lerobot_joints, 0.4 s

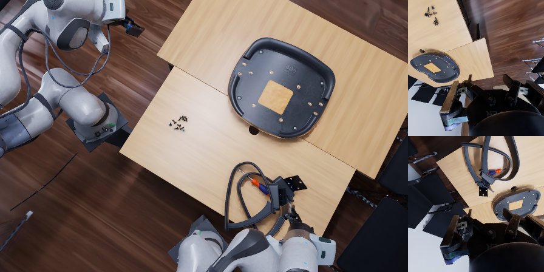R joints -2 -62 -9 -160 -5 125 -5, 346 -447 377, 45 1 -90, 1 100 1, 88. L joints 4 -63 6 -159 1 126 7, 349 440 397, 48 0 -87, -1 100 -1, 88. Camera 180 -145 1347, 10 11 -99, 77 -64 0
{"right_j1.pos": -1.8, "right_j2.pos": -61.7, "right_j3.pos": -8.9, "right_j4.pos": -160.1, "right_j5.pos": -4.9, "right_j6.pos": 125.4, "right_j7.pos": -5.0, "right_grip.pos": 100, "left_j1.pos": 4.2, "left_j2.pos": -63.1, "left_j3.pos": 5.6, "left_j4.pos": -159.2, "left_j5.pos": 0.9, "left_j6.pos": 125.8, "left_j7.pos": 7.1, "left_grip.pos": 100}

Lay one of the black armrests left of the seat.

{"right_j1.pos": -1.8, "right_j2.pos": -61.7, "right_j3.pos": -8.9, "right_j4.pos": -160.1, "right_j5.pos": -4.9, "right_j6.pos": 125.4, "right_j7.pos": -5.0, "right_grip.pos": 100, "left_j1.pos": 1.2, "left_j2.pos": -62.4, "left_j3.pos": 0.3, "left_j4.pos": -160.7, "left_j5.pos": -2.2, "left_j6.pos": 125.6, "left_j7.pos": 1.8, "left_grip.pos": 81}
